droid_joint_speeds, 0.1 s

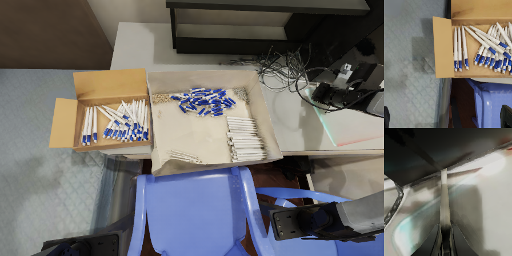R joints -25 115 63 3 2 2, 438 -545 14, 58 -31 -76, -47 -88 0, 10. L joints 14 78 98 -84 6 12, 277 384 296, 45 0 -89, 2 -100 1, 98. Camera 153 35 530, 33 -8 -94, -11 -99 5

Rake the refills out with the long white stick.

[0.01, 0.07, 0.15, -0.19, 0.23, 0.28, 0.94, 0.00, 0.00, 0.00, 0.00, 0.00, 0.00, 0.00]
